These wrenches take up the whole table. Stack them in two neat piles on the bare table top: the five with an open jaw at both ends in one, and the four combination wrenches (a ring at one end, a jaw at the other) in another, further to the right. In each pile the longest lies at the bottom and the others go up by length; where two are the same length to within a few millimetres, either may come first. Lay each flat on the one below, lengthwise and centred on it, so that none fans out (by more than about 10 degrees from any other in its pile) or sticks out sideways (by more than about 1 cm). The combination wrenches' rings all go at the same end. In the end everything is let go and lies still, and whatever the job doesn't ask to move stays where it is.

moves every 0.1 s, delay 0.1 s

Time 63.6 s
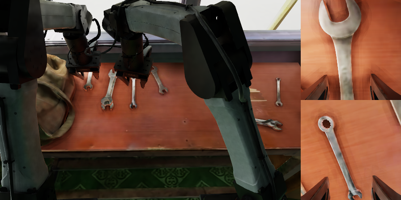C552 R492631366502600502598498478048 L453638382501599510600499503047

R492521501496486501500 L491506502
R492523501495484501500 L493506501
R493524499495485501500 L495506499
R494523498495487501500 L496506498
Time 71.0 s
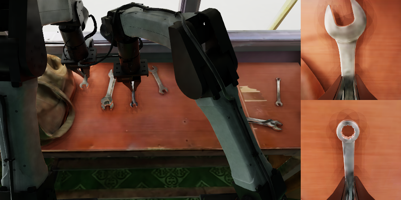C552 R492634364504600496599497512008 L450634380500600502600500506013

R536462490502483504493 L512453502509504499490
R540473490502483503493 L516455503510504499490
R542485488501483503493 L519460503510504499490
R543492487500483502493 L520467502509504499490
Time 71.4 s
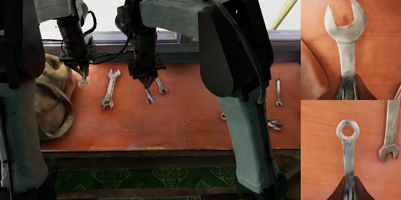C552 R507626360503600497596498528008 L452629378500600503600500505013

R543494487500482502493 L519472499508504499490
R542492487501482502493 L518474496508503499490
R542492487502482503493 L518476493507503499490
R542492488502482503493 L518477494507503499490
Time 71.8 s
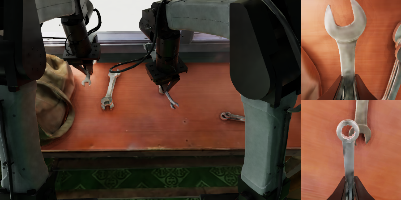C552 R519625356503600496591499541008 L455627376500600503600500503013

R542493487501481502493 L518477495507503499490
R542494487501481502493 L518477495507503499490
R541495487501481502493 L518477495507503499490
R542495487501481502493 L518478495507503499490
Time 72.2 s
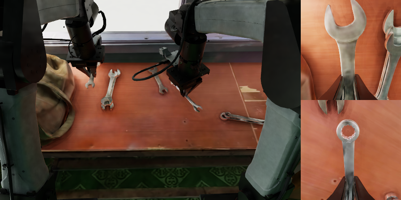C552 R534625352503600496584500554008 L459627374500600502600500501013

R541496486502481502493 L518478495507503499490
R541496486502480502493 L518478495507503499490
R542496485501480502493 L518478495507503499490
R541497486501480502493 L517478495507503499490
